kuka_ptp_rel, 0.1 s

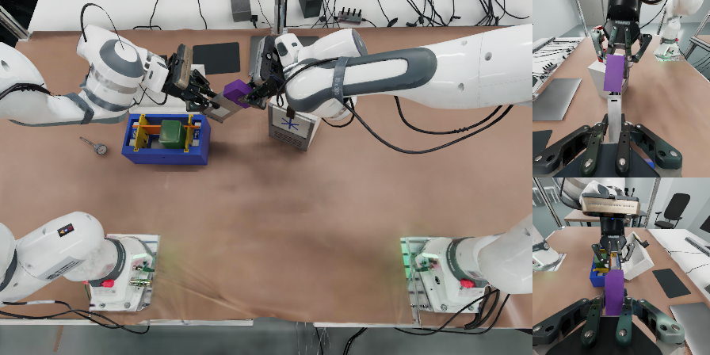R joints 15 28 43 -108 38 172 -74, 461 110 276, 15 74 -65, 99 -13 7, 31. L joints 35 3 -55 -134 -64 135 117, 465 206 232, 0 -72 -69, -100 0 0, 25. Camera -16 32 933, 31 2 -95, 0 -100 -2

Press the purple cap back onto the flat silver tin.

R: PTP_REL {A1 0.24, A2 0.13, A3 -0.03, A4 -0.09, A5 -0.07, A6 0.50, A7 0.00}
R: GRIP(0.0)
L: PTP_REL {A1 0.00, A2 -0.01, A3 -0.01, A4 0.02, A5 -0.02, A6 -0.10, A7 0.04}
L: GRIP(0.0)
